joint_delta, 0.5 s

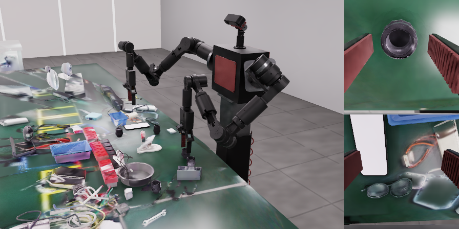R joints -69 61 126 -110 45 142 14, 447 -430 142, 0 3 -100, 2 -100 -3, 86. L joints 39 93 -50 -104 -45 122 -90, 303 148 54, 0 -1 -100, 1 -100 1, 64. Camera 931 1679 846, -32 -88 -34, -94 34 0

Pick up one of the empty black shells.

R504498496506498498499500 L518494514507515474510460
